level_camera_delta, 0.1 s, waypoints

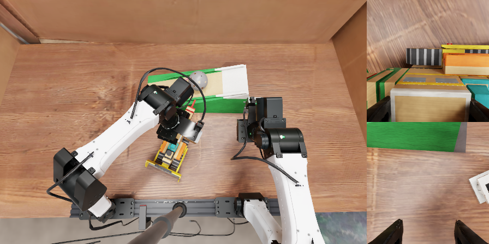R 207 658 207, -2 91 42, 100 0 4, 41. L -18 692 202, 22 97 -7, -41 2 -91, 63. Camera 850, 0 95 33, 100 0 0

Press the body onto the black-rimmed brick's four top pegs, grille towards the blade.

R500500500500500500501 L494502502500500498458
